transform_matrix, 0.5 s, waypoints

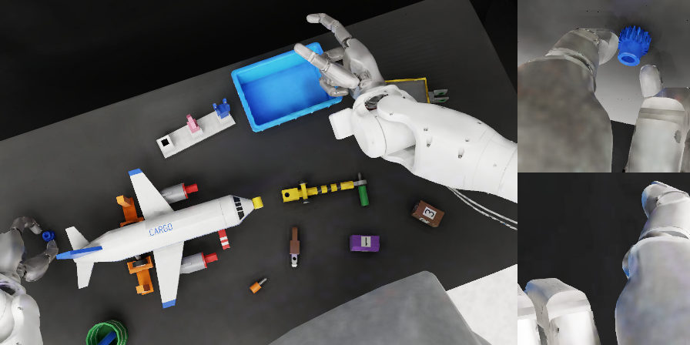R 606 -152 196, 63 78 7, -66 49 57, 94, tips -57 -47 197, -57 -158 195, -19 -80 96, 0 -82 92, 20 -88 81. L 469 432 24, 17 -29 -94, 86 51 0, 28, tips -43 82 196, -41 116 196, -17 78 100, 1 80 93, 21 83 84. Camera 256 60 998, 19 -7 -98, -35 -94 0
right matrix: -0.406 -0.665 0.627 0.606 0.402 0.486 0.776 -0.152 -0.820 0.567 0.070 0.196; gripper: 0.094; thumb: -0.057 -0.047 0.197; index: -0.057 -0.158 0.195; middle: -0.019 -0.080 0.096; ring: 0.000 -0.082 0.092; little: 0.020 -0.088 0.081
left matrix: -0.479 0.861 0.168 0.469 0.812 0.508 -0.286 0.432 -0.332 0.000 -0.943 0.024; gripper: 0.028; thumb: -0.043 0.082 0.196; index: -0.041 0.116 0.196; middle: -0.017 0.078 0.100; ring: 0.001 0.080 0.093; little: 0.021 0.083 0.084

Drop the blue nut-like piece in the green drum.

left matrix: -0.477 0.861 0.176 0.472 0.812 0.508 -0.286 0.430 -0.336 0.007 -0.942 0.010; gripper: 0.031; index: -0.040 0.116 0.196
